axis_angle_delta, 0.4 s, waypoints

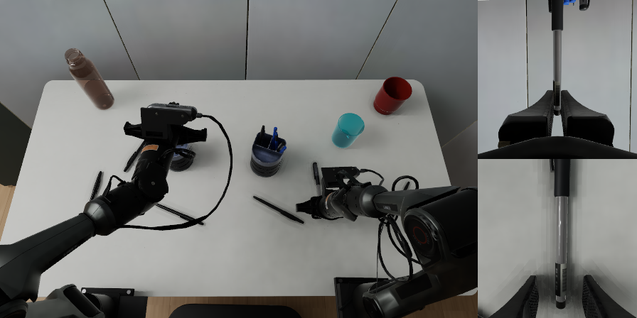R 228 -239 13, 18 0 -98, 0 -100 0, 34. L 393 118 260, 93 -12 -34, 13 99 0, 7. Camera 11 -8 863, 40 -1 -92, -3 -100 0

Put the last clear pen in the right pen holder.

right gripper: 3.0
left position: -0.1 0.0 0.2; rotation: -0.90 -0.44 -0.01 0.3; gripper: 0.0
